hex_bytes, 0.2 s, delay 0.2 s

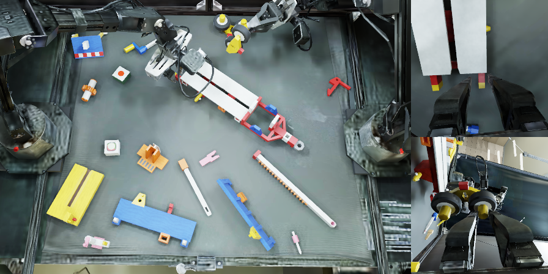R 118 840 625, -78 -8 -62, 23 -96 -16, 14. L -78 948 546, 19 97 -13, -59 1 -81, 26. Camera 993, 0 93 35, 100 0 0

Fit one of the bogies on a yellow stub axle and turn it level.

800800800800800800FFF8017FB7F37FC7FD7F4FFF
